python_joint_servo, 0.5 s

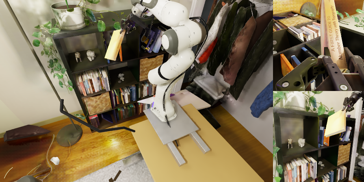R joints -7 -35 6 -130 39 107 0, 427 149 735, 22 57 -79, 10 79 60, 28. Camera -646 505 1211, 65 -29 -70, -40 -92 0
arm.servo_j([-0.125, -0.608, 0.108, -2.262, 0.686, 1.861, 0.003])
arm.gripper.move(0.028)

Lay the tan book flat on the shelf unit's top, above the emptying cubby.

arm.servo_j([-0.065, -0.655, -0.184, -2.358, 1.058, 1.782, -0.209])
arm.gripper.move(0.000)
